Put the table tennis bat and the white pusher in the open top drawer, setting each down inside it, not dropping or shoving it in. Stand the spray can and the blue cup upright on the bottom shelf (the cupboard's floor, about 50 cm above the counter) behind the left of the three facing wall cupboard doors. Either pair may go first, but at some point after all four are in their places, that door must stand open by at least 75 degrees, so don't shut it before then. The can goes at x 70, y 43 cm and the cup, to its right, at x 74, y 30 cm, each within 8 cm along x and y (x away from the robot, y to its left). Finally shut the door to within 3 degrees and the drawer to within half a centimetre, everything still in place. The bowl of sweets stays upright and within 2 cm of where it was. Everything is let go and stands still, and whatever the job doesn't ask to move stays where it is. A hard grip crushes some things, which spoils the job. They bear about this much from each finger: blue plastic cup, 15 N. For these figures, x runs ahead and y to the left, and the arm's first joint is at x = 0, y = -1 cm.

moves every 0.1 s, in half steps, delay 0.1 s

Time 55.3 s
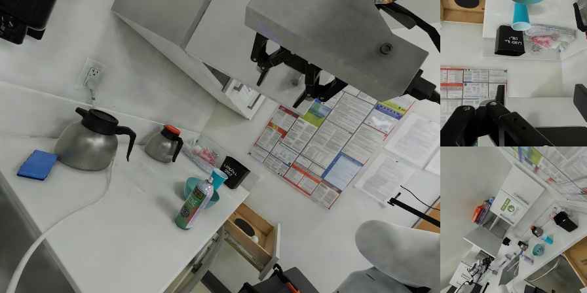C508 R516480338517547587402500519081e622463279

R515590534509494503508
R516600538509492503500
R517584532507494503500
R519584531507494503500
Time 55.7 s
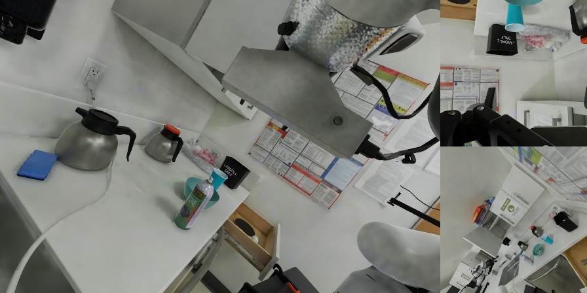C508 R516490342513544589401501514089e626465277

R519588533507492503500
R518598538507490503500
R519580531507492503500
R521580533507492505500
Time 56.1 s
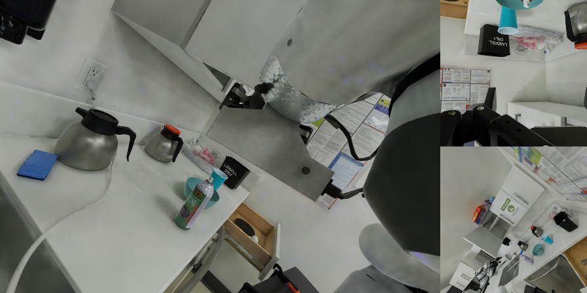C508 R517501346509541591400502508089e630467275

R520582537507490505500
R521592541505488505500
R522576535505492505500
R524578537505492507500
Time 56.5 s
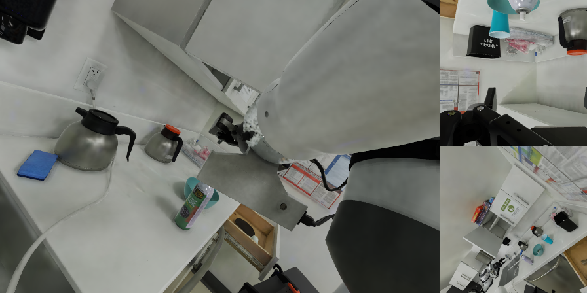C508 R518512351502539592400503501089e634470273

R522580537503492508500
R523590541503488508500
R522572535503492508500
R520574539501492508500
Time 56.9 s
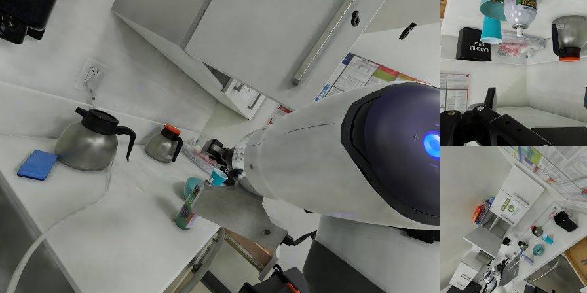C508 R519523356496537593400504494089e636472272

R519574544501492508500
R516586550499490508500
R517568544500494510500
R518570548500494510500
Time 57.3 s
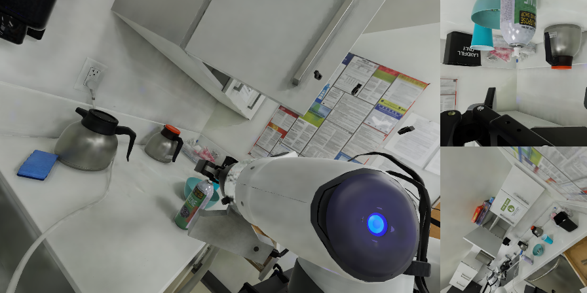C508 R519533360490537592401504487089e637474271

R516574550500492510500
R517584556499490508500
R518566550499496508500
R517564556500496510500
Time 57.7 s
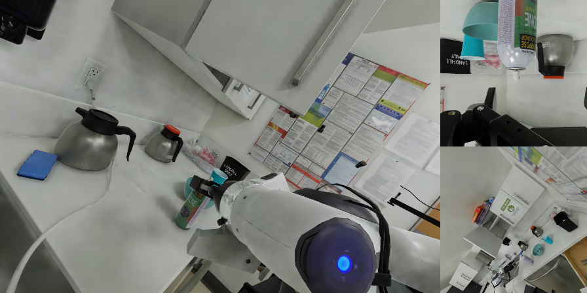C508 R521544365483537591402504480089e636477269

R513562555498496511500
R511564557498494511500
R513560557497496509500
R511540545499500508500
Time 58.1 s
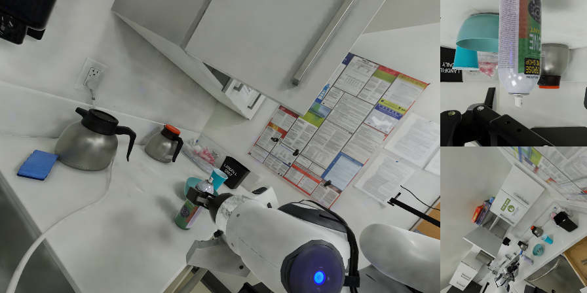C508 R521554371478538590403503474089e632480268

R509530541499502508500
R506522536499502508500
R504522536497504509500
R506522536497504509500
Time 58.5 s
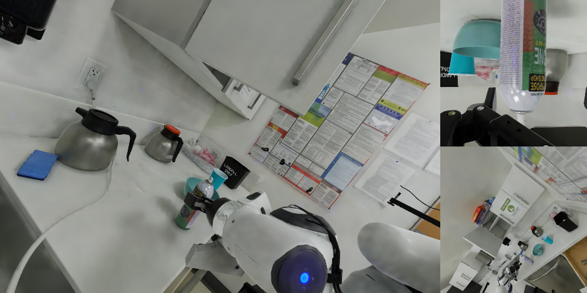C508 R522559376476538589404504472089e628483267

R506520536497504509500
R507518533497504509500
R507516531497506509500
R507516531499506508500
